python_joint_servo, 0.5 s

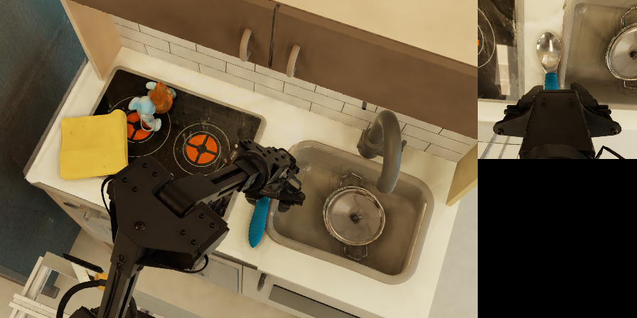R joints -20 23 30 2 33 -28, 277 -104 112, 2 -2 -100, 12 -99 2, 33. Camera 27 -156 989, 31 13 -94, 37 -93 0
arm.servo_j([-0.346, 0.398, 0.525, 0.032, 0.570, -0.490])
arm.gripper.move(0.033)

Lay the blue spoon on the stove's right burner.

arm.servo_j([-0.340, 0.429, 0.533, 0.046, 0.540, -0.516])
arm.gripper.move(0.034)
